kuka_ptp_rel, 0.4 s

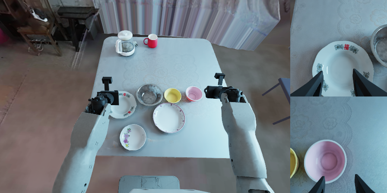R joints -2 -14 -4 92 -12 -54 7, 623 -326 154, 65 8 -76, 2 -100 -8, 41. L joints -6 16 -8 -109 32 54 -20, 557 228 195, 69 -4 -73, -2 -100 4, 41. Torso joints -142. Base. Head 0 60. Camera 163 62 866, 50 -1 -87, 1 -100 2

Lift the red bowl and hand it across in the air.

R: PTP_REL {A1 -5.24, A2 -12.22, A3 10.73, A4 -6.28, A5 -26.39, A6 -0.01, A7 -9.09}
R: GRIP(42.0)
L: PTP_REL {A1 1.17, A2 6.46, A3 -9.74, A4 -5.12, A5 34.53, A6 -0.62, A7 -24.95}
L: GRIP(41.9)
